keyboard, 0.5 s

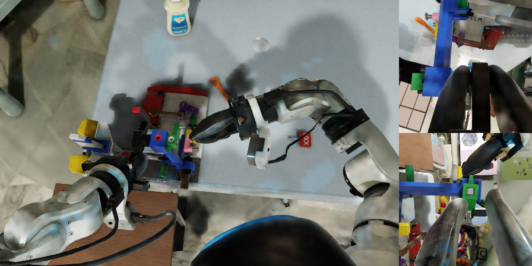R -2 483 182, -94 21 -27, -23 -97 5, 26. L -106 509 149, 24 73 64, -97 22 11, 12. Camera 661, 0 94 35, 100 0 0

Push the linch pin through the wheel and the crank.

R> d32 f14 w12 i1 e7 l13 x1 L> x12
